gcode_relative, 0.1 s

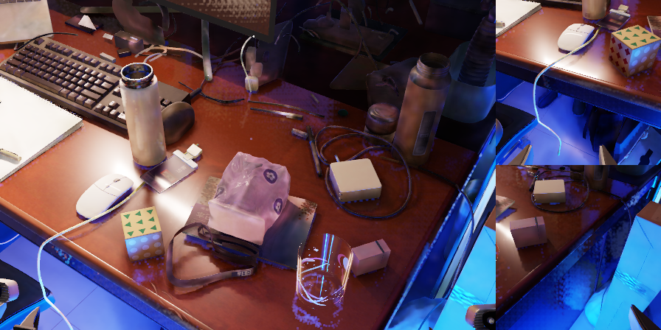R 255 -283 100, 94 11 -33, 12 -99 3, 88. L 249 288 92, 93 -6 -36, -8 -100 -4, 44. Camera -129 -36 719, 74 5 -68, 7 -100 0

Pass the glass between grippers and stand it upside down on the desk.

T1 G91 G1 X10.7 Y15.1 Z2.9 A-1.5 B2.9 C5.0 S87.8
T2 G91 G1 X7.8 Y-12.8 Z0.3 A2.2 B2.9 C-4.3 S38.0
